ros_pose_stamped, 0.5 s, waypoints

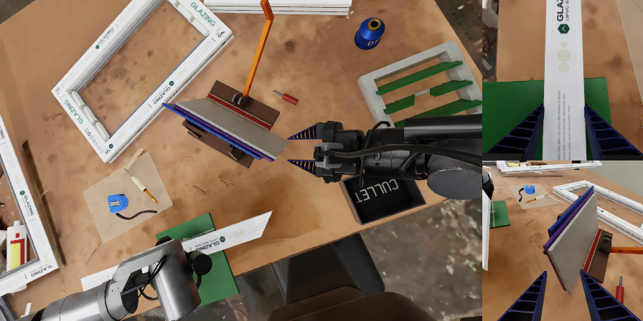R 323 -100 134, 44 79 -42, 90 -41 16, 48. L 196 335 46, 3 56 -83, 100 -5 0, 53. Camera 258 -78 692, 16 17 -97, -39 -89 -22
right_pose: {position: {x: 0.3229, y: -0.1001, z: 0.1336}, orientation: {x: -0.686, y: -0.489, z: -0.486, w: 0.232}}
right_gripper: {position: 0.0481}
left_pose: {position: {x: 0.1957, y: 0.3345, z: 0.0463}, orientation: {x: -0.693, y: -0.658, z: -0.215, w: 0.201}}
left_gripper: {position: 0.0530}

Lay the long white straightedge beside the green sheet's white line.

right_gripper: {position: 0.0480}
left_pose: {position: {x: 0.1926, y: 0.3328, z: 0.0371}, orientation: {x: -0.682, y: -0.669, z: -0.212, w: 0.206}}
left_gripper: {position: 0.0124}
